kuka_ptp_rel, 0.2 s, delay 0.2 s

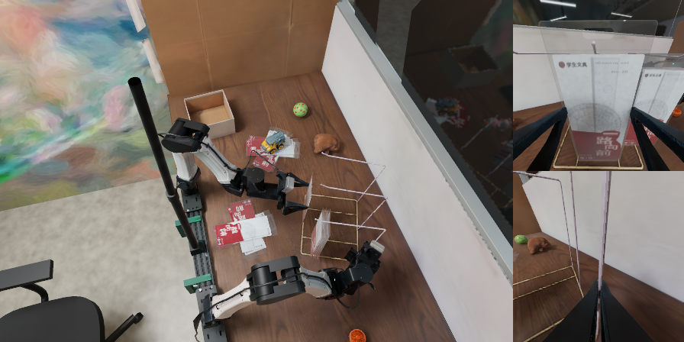R joints -4 126 72 42 -41 -7, 568 -175 149, 78 61 -16, 62 -79 -1, 3. L joints -38 92 35 56 -14 -1, 386 15 226, 93 -37 -2, -37 -93 0, 82. Camera 101 -458 1240, 13 51 -85, 97 -24 0

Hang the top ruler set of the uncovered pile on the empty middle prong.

R: GRIP(0.0)
L: PTP_REL {A1 0.52, A2 0.80, A3 1.02, A4 -0.32, A5 0.23, A6 -0.09}
L: GRIP(71.5)
